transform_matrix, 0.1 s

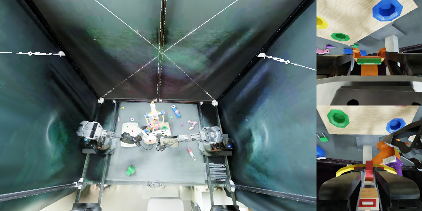R 80 6 207, 57 14 -81, -23 97 1, 9. L 108 71 124, 59 -46 -66, 60 80 -2, 47. Camera -218 19 1240, 44 -2 -90, 1 -100 2
right matrix: -0.791 -0.227 0.568 0.080 -0.177 0.974 0.143 0.006 -0.586 0.012 -0.810 0.207; gripper: 0.009
left matrix: -0.533 0.602 0.595 0.108 0.385 0.798 -0.463 0.071 -0.754 -0.018 -0.657 0.124; gripper: 0.047

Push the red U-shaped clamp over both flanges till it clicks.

right gripper: 0.000
left matrix: -0.529 0.603 0.597 0.108 0.391 0.798 -0.459 0.072 -0.753 -0.009 -0.658 0.121; gripper: 0.003
